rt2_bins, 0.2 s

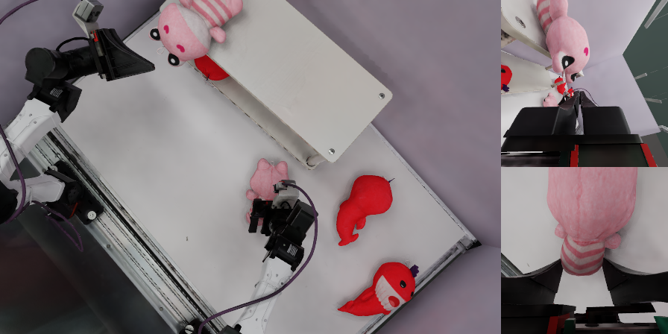R 381 -116 44, 13 53 -84, 71 -64 -29, 79. L 405 301 379, 84 -51 17, -32 -21 93, 5. Camera 394 -41 1191, 4 5 -100, 75 -66 0

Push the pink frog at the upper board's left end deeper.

0 128 128 128 128 128 128 141 130 126 136 127 132 133 240
